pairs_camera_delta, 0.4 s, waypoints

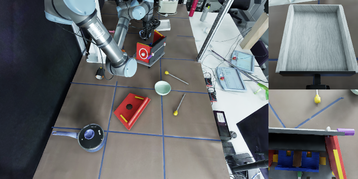R 103 -433 1213, 3 57 82, -62 65 -43, 38. L 178 -703 1585, 58 35 74, -1 91 -42, 27. Camera 1024, 1 -57 -82

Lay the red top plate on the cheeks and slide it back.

R: position x=-73 y=+122 z=-90 rotation rx=+0.9 ry=-3.7 rz=-6.8 grip=-6 | L: position x=-162 y=+42 z=-44 rotation rx=-5.0 ry=+7.9 rz=+22.9 grip=-27
